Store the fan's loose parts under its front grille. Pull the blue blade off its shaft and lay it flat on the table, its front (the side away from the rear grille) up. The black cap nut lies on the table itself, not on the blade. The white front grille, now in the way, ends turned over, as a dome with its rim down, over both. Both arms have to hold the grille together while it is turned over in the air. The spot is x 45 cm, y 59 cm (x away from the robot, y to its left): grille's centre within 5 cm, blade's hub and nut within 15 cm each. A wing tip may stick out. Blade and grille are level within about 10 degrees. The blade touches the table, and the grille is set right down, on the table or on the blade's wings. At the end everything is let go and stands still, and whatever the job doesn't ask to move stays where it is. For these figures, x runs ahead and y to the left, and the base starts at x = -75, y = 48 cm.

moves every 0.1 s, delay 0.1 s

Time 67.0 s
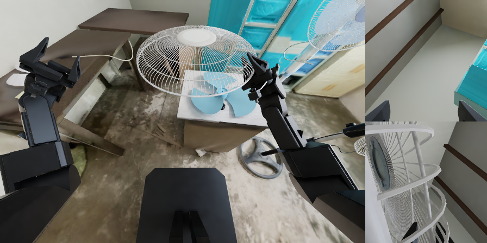C560 R554549335437443554545418465014e610590239 L416539332571442540561579507058e398587239

R516522483503523501490 L497504499
R516522483503524501490 L498501500
R512523485502523502490
R509523486502522502490
R501526490501522501490
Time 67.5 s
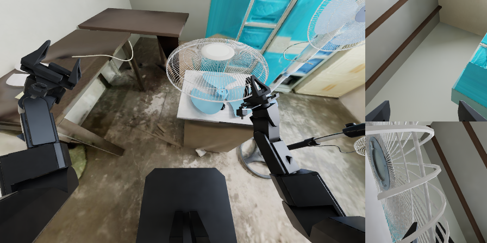C560 R561562329462442572526418448014e600599223 L415539331571443540560580506058e397587238

R497531493500522501490
R493533494500521502490
R490533494499521502490
R491532495499519502490
R491531495499518501490
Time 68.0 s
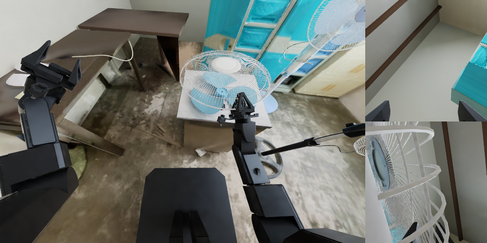C560 R559580326494443582504418443014e578607214 L415540331571443541560580506058e397587238

R493527497498513500490
R494524498498509502490
R494518499498504499490
R497514500497501500490e505498501 Le496496498
R496510500e511498501 Le496495498
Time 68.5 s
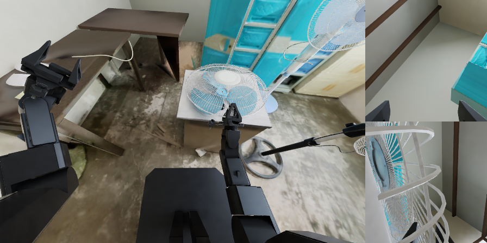C560 R559593326510448585496415448014e565609212 L415540332572443541560580507058e397587238

R492507499499497498490
R492504500499497499490 L499497500
R494500500 L499497500
R494497499501498499505 L499497500
R494495499e510498501 L500497500
